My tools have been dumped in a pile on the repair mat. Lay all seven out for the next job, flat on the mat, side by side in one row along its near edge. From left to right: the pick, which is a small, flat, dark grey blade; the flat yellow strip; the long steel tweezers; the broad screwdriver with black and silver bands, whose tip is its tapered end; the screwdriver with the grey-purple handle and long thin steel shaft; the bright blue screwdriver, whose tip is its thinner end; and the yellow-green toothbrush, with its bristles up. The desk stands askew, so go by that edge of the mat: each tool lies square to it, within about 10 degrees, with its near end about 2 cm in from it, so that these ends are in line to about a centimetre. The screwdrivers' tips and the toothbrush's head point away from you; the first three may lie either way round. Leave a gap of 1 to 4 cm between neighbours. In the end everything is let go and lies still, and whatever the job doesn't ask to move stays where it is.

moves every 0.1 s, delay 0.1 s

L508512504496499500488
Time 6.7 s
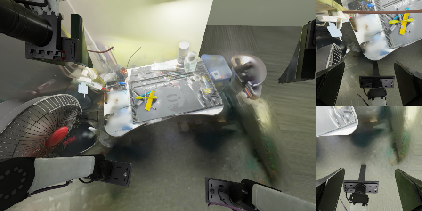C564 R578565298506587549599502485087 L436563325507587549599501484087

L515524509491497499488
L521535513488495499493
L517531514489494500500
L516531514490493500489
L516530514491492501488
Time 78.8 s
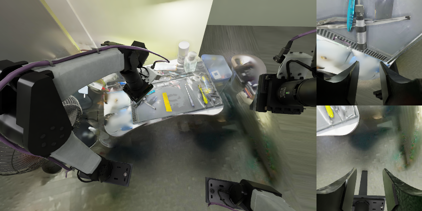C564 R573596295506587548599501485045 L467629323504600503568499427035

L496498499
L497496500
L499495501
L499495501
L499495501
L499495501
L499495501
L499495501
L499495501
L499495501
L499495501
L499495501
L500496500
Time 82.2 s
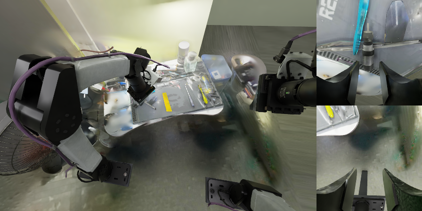C564 R573596295506587548599501485045 L468639328505600506568501426035

L500512499497500501500
L500512499497500501500
L500512498497500502500
L499512498496500502500
L499510498497500501500
L500508498
L500507499
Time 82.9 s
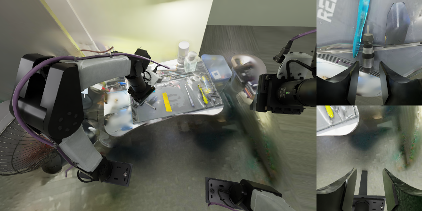C564 R573596295506587548599501485045 L469640328505600506568501426035

L500507498
L499507498
L499507498
L499507498
L499507498
L499507498
L499507498
L499507498
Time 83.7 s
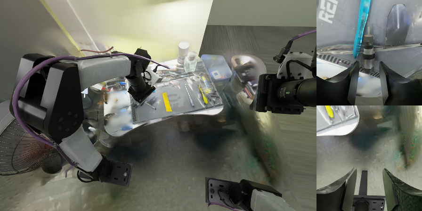C564 R573596295506587548599501485045 L469641329505600506568501426035

L500505498
L500502499
hold
hold
hold
L500500499500500500466
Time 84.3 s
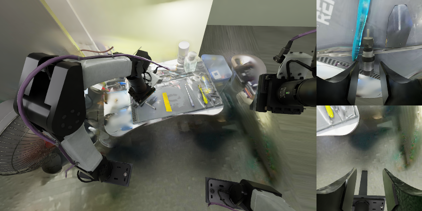C564 R573596295506587548599501485045 L468642328505600504568500426035

L500500500500500500466
L500500499500500500482
L500500500500500500482
L500500500500500500482
L501493500501500500490
L501486501503500499490
L501474502506500498490
L502463503509500496490
L513454502509493495490
L524452499508487494490
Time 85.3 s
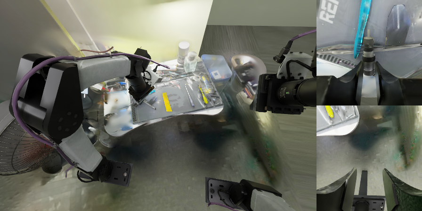C564 R573596295506587548599501485045 L469639329506599508568502427020

L541461495501477494490
L555468494498470494490
L566476492494463495490
L567488489489458496490
L567496486485454498490
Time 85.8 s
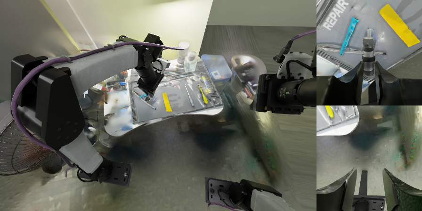C564 R573596295506587548599501485045 L486627332512598514585497447020

L566495485484452498490
L565493485486453499490
L562493485487454499490
L550501485488462500490
L539508486489468501490
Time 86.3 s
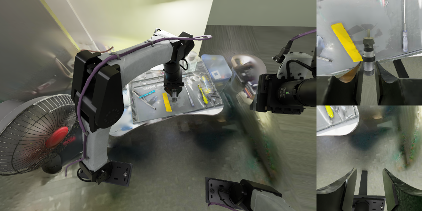C564 R573596295506587548599501485045 L510629332510599506599490496020

L523517489491478501490
L515522492493486501490
L510514493496492500490
L509506494498495499490
L509501494499497498490
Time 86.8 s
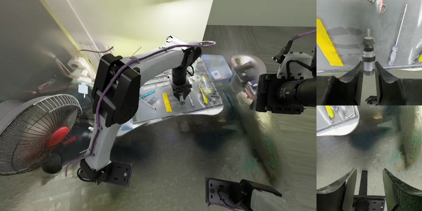C564 R573596295506587548599501485045 L515637330507600500598493519020

L509499494
L508499494
L508498494
L508498494
L508498494
L508498494
L508498493
L508498494
L508498494
L508498494
L508498493
L508498494
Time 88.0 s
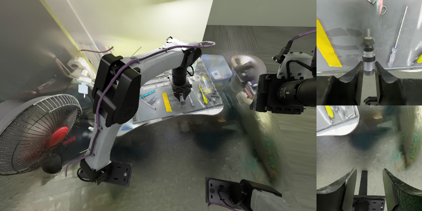C564 R573596295506587548599501485045 L515637330507600501598493520020

L507498494
L506498495
L506498495
L506498495
L506498495
L505498496
L504498497
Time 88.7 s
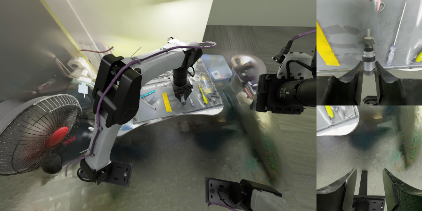C564 R573596295506587548599501485045 L517637329508600500598492521020

L502499499
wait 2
L502503501
L503506502
L504509503499501500490
L504512503
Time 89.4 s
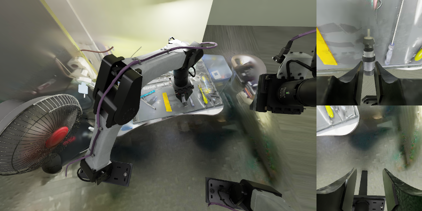C564 R573596295506587548599501485045 L517637329509600500597492521020

L504512503
L505508504
L507504506
L507504506502502498490
L506504505
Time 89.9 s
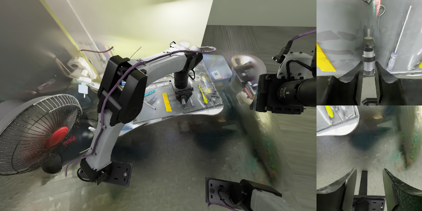C564 R573596295506587548599501485045 L518642329507600497598494521020

L505502505
L504500504
L504500504
L503500503
L503500503
L503499503
L503499503
L503499503
L503499503
L503499503
L503499503
L503499503
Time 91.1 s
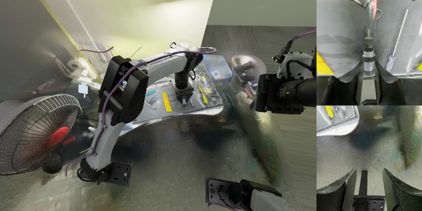C564 R573596295506587548599501485045 L519643329508600498597493521020

L502500502
hold
hold
hold
L500500500500501500514
L500500500500500500511
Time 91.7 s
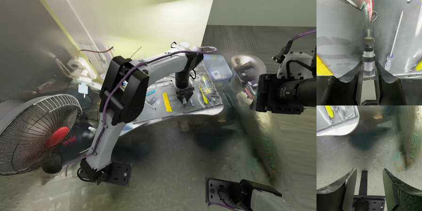C564 R573596295506587548599501485045 L519643330508600499598492520020

L500500500500500500509
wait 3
L500484501502500498500
L501468502504500496500
L501452502507500494500
L501436502509500492500
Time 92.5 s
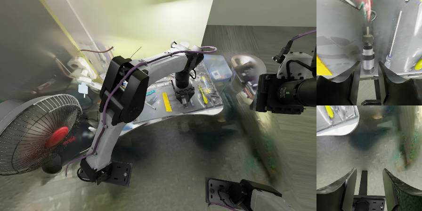C564 R573596295506587548599501485045 L520642330509600499598491520030

L491428501510506493500
L481429499509512495500
L464446498507522501500
L452462496504530507500
L438475499502537511500
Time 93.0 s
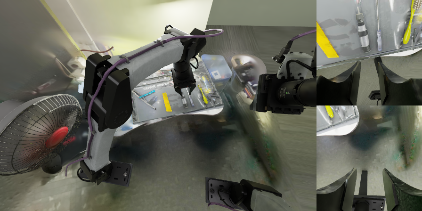C564 R573596295506587548599501485045 L519625331516599506599484504030

L429481501501542513500
L426480501500546513500
L425480498499548514500
L423482496497550514500
L421484494496550515500
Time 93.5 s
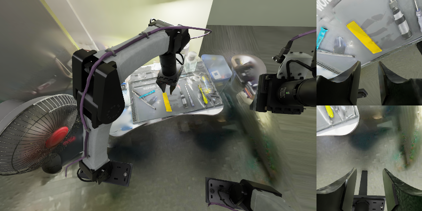C564 R573596295506587548599501485045 L500624332506600500589495455030

L426487496495547514500
L432489498494543512500
L447494502495535510500
L458500505496527508500
L473507507498517506500
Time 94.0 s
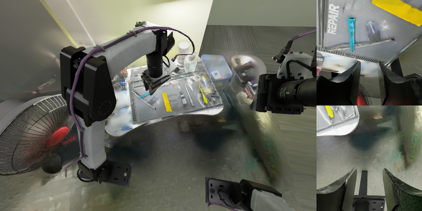C564 R573596295506587548599501485045 L483626333494600494555499417030

L483515509498510505500
L487513507499504505500
L487512505499501505500
L487504504500500504500
L488499503501499503500
